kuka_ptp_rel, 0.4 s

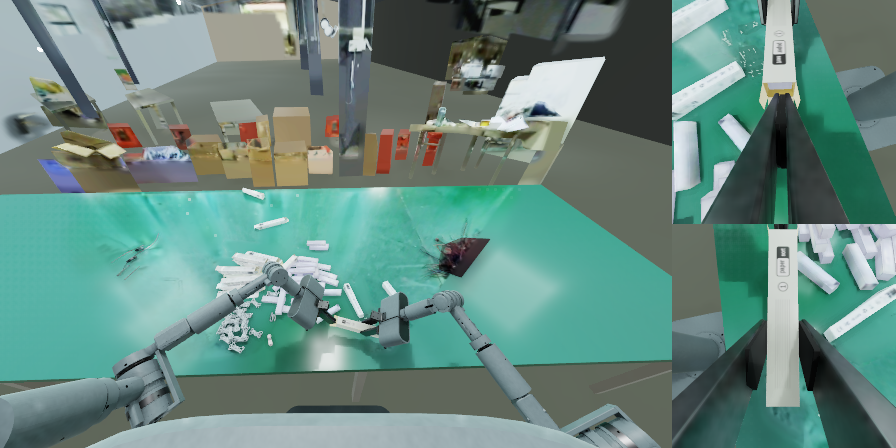R joints 120 -73 -117 -82 56 76 -57, 416 -101 89, 12 59 -79, 98 -21 -1, 29. L joints -118 -85 142 -82 -50 72 56, 441 24 96, -13 -58 -81, -98 22 0, 0. Base. Camera 71 1 880, 76 0 -65, 0 -100 -1

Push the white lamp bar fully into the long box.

R: GRIP(26.4)
L: PTP_REL {A1 1.49, A2 1.55, A3 -4.41, A4 1.73, A5 -7.27, A6 -1.94, A7 8.22}
